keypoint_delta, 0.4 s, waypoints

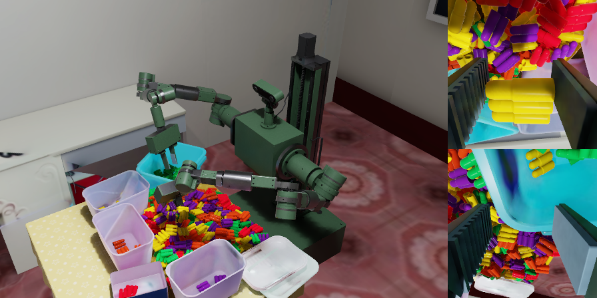R -221 1112 1517, 21 95 -23, 56 8 83, 42. L -208 1134 1302, -33 87 37, -82 -8 -57, 42. Base. Camera 1306, 0 56 83, 100 0 0

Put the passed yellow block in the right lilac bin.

R492500486510493489510494477 L500500500511501507489499492
